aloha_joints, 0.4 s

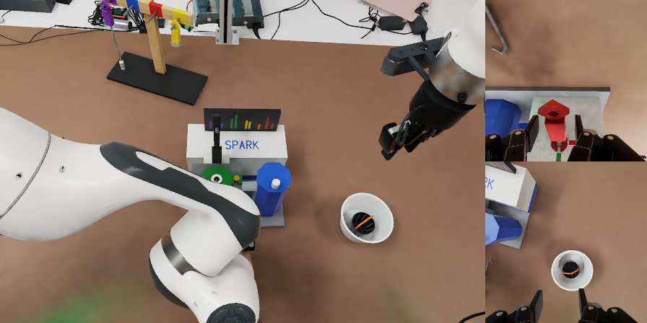R joints 50 -28 -17 -137 -7 110 17, 345 -314 325, 0 0 -100, 37 -93 0, 46. L joints -38 32 -40 -120 81 119 46, 266 6 81, 63 2 -78, -4 100 0, 46. Camera 12 5 848, 49 -5 -87, 1 -100 7
[-0.666, 0.566, -0.703, -2.091, 1.411, 2.085, 0.794, 0.52, 0.871, -0.484, -0.293, -2.391, -0.122, 1.914, 0.294, 0.53]

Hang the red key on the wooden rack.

[-0.664, 0.567, -0.703, -2.091, 1.413, 2.086, 0.794, 0.00, 0.871, -0.484, -0.293, -2.391, -0.122, 1.914, 0.294, 0.52]
